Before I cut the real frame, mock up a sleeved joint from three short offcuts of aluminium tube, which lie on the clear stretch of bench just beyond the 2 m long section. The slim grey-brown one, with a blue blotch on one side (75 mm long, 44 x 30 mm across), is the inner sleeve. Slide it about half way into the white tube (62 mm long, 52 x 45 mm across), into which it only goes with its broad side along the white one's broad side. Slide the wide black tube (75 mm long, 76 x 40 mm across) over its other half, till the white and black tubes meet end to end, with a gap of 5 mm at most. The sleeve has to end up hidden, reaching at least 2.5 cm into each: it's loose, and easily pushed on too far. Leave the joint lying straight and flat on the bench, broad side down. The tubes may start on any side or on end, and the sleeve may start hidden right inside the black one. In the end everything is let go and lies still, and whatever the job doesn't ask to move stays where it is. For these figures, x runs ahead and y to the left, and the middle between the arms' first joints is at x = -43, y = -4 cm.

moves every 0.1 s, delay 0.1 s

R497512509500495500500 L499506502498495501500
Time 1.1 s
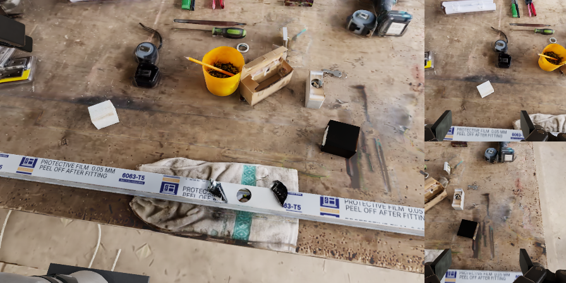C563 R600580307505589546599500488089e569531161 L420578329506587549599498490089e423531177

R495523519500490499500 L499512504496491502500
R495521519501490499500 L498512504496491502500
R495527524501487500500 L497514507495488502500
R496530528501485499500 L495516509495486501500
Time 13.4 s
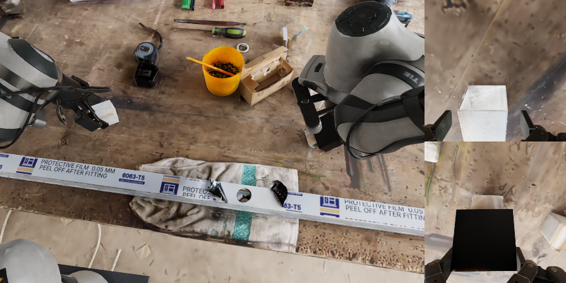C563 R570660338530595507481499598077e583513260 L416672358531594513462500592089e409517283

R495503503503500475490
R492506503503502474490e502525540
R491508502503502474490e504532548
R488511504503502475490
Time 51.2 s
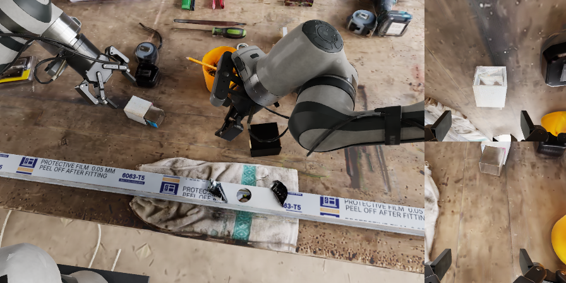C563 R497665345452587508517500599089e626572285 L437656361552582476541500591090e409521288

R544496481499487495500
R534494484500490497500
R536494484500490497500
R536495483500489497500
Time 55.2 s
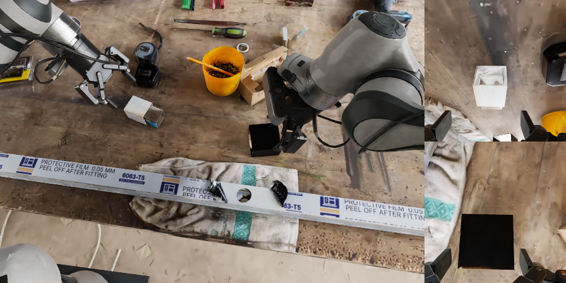C563 R529665335465594497492500600089e639564268 L437656361552582476541501591090e408522289

R498509503 L507533502501501500500
R498510503 L507533503
R498509502 L506528505
R498510502 L504524506503502500500
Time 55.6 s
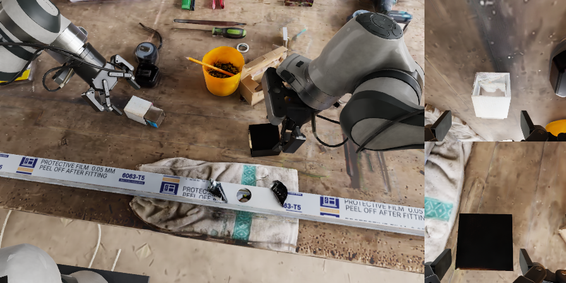C563 R529667336466594497492500600089e639564269 L439663360553581475541502591090e408524291

R498510501 L503520506503502500500
R499511501 L502518506503501500500
R499511501501502500500 L502517506
R498512501 L502516506
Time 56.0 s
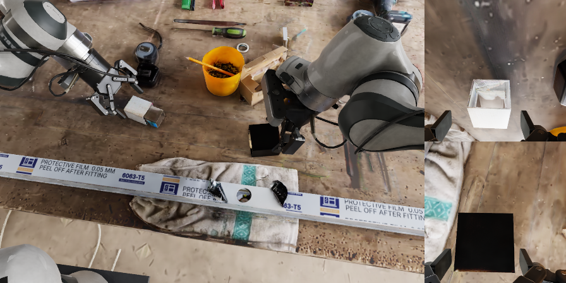C563 R529669335466594496493501600089e639564269 L440667360553581474541502591090e407526294

R498513501 L503515505
R499511502 L503513505503501501500
R499508502 L502512505503501501500
R499506503 L502510505
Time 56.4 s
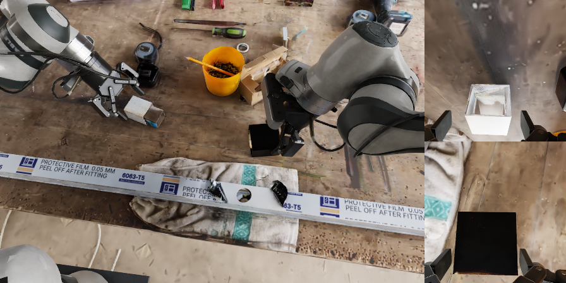C563 R529671335465594496493501600089e638565270 L440669360553581474541502591090e407527295

R499505503 L501509505
R499505503 L501509505502501500460
R499505503 L500508505502501500460
R498504502 L501508504502501500460
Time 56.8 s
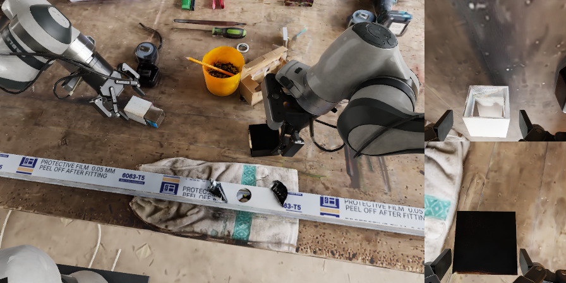C563 R529671335466594497493501600089e638565270 L440670360552581475542501591082e407528295

R498503502 L500506503501501500460
R498502501 L500503502501500500460
L500500501501500500460
L500499500500500500460
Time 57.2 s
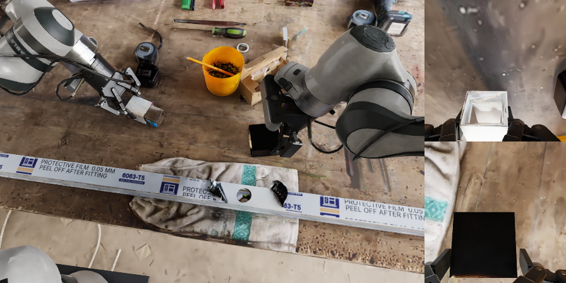C563 R529672335466594498494500600089e638566270 L440672361552582475542500591053e407529296

L500499500500500500460
L500499500500500500460
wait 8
L501496499
L503494498
L513492493500498500490
L522490489500496500490
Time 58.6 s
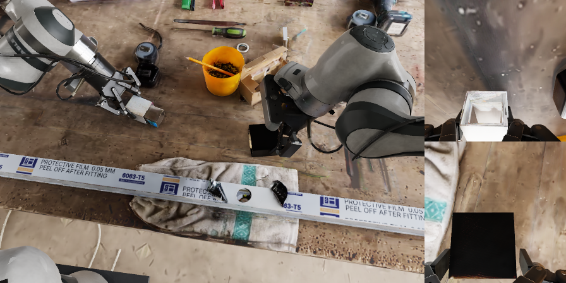C563 R528672336466594498494500600089e638567270 L441672361552582476542500591053e407529296

L534491482500494500490
L541492476500493501490
L533492478500494501490
L533492476500494502490
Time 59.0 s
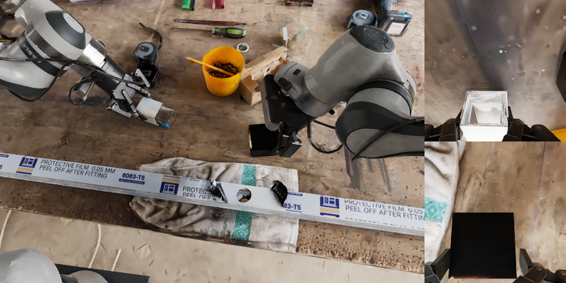C563 R528672336466594498494500600089e638567270 L451671358555581478538499592053e411527295

L534492476499493502490
L527493480499493502490
L528493479499493502490
L526493481499493502490
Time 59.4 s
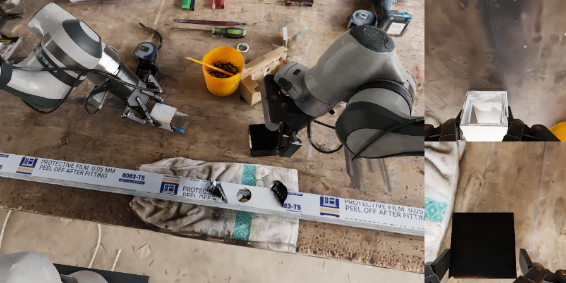C563 R528672336466594498494500600089e638567270 L459671354556581481534498594053e414524293

L525493481499493502490
L520493484499495502490
L517494485499495502490
L515494487499495502490
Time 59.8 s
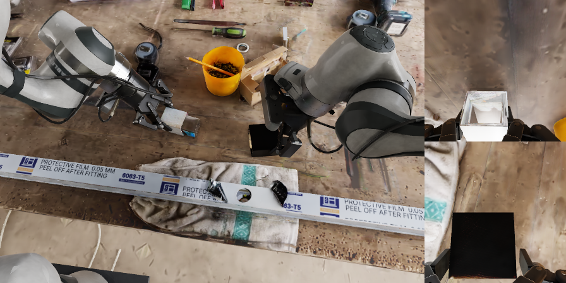C563 R528672336466594498494500600089e638567270 L466671350556581483531498595053e416523292

L513495488499495502490
L512495489499496502490
L511495489499496502490
L509494491499497502490
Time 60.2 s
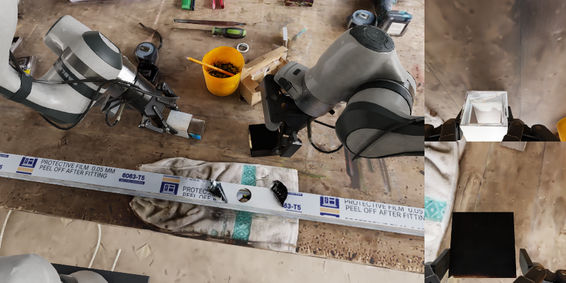C563 R529672336466594498494500600089e638566270 L470672348557581485528498596053e417522292

L508496491499497502490
L507498492499497502490
L505499492499497502490
L504500492498497502490
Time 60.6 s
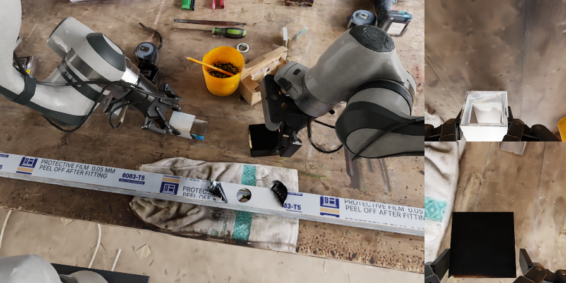C563 R529672336466594498494500600089e638566270 L471672348557581485527498596053e418522291

L504500492498498502490
L504500492498498502490
L503500492499498502490
L503500492499498502490
L503500492499498502490
L503500493
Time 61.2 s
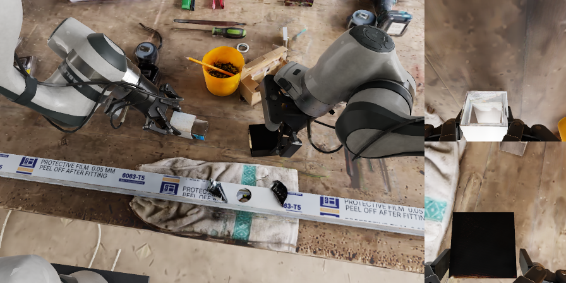C563 R529672336466594498494500600089e638566270 L472672348556581486526499596053e418522291

L501500494
L499499496
L498499498
L498499499
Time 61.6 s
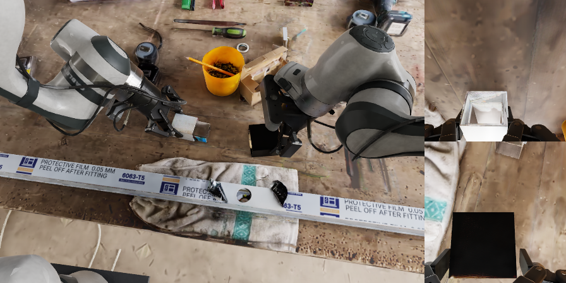C563 R529672336466594498494500600089e638566270 L473672346555582486526500597053e419521291

L498499500
L498499501
L499499501
L499499502
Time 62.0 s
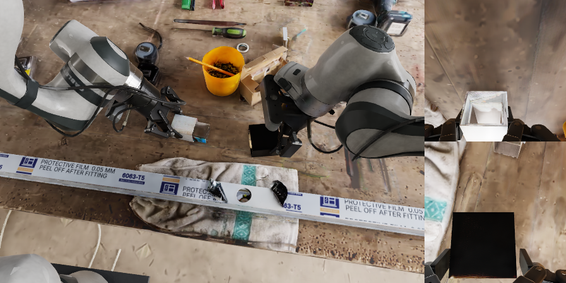C563 R529672336466594498494500600089e638566270 L472672345555582486525500597053e418521290

L499499502
L500499502
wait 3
R500499500499500501460
R500499500499500501460
R500499500500500500460
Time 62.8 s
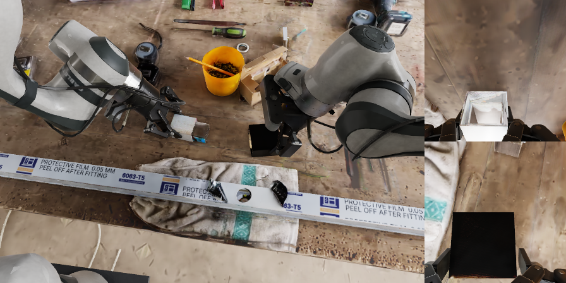C563 R528672335466594498494500600077e638566270 L472672346556582486525500597053e418521290

R501500501500499500460
R501500501500499500460
R501500501500499500460
hold
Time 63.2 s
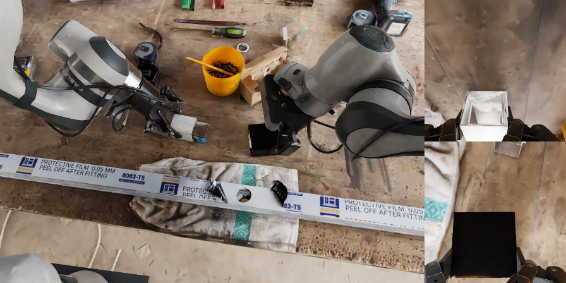C563 R528672335466594498494500600077e638566270 L472672346556582486525500597053e418521290

hold
hold
hold
R499494500500501499490 L501499499
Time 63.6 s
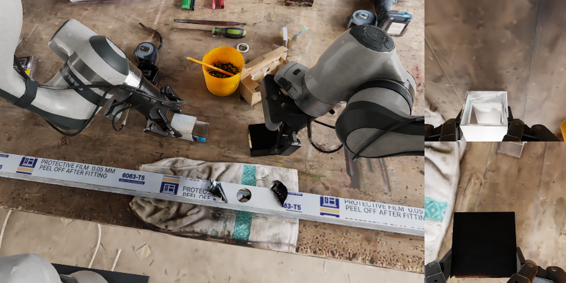C563 R529672336466594498494500600077e638566270 L472672346555582486525499597053e418521290

R497488500 L501498499
R490484499500506495490 L501497499
R484483498500511490490 L501497500
R475487496499516485490 L500496500
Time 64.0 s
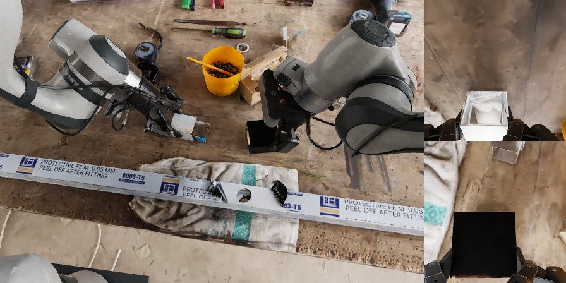C563 R527669337465594499496500600077e637565271 L472671346556582486525500597052e418521290

R468491495498519480490 L500496500
R466495498499520479490 L500496499
R469497503500519480490 L500497499
R478498507500516484490 L500498499
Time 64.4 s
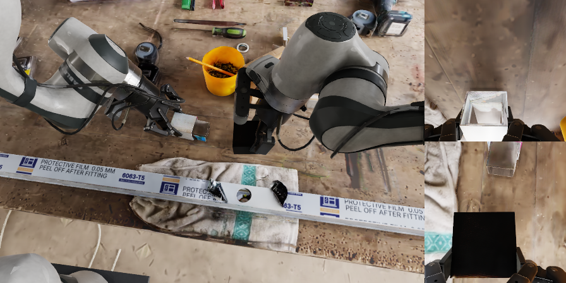C563 R516666334478598500511503599077e627557279 L472671346556582486526499597052e418521290

R485501509500512488490
R490503509500510491490
R492505508500508493490
R492507506500507494490
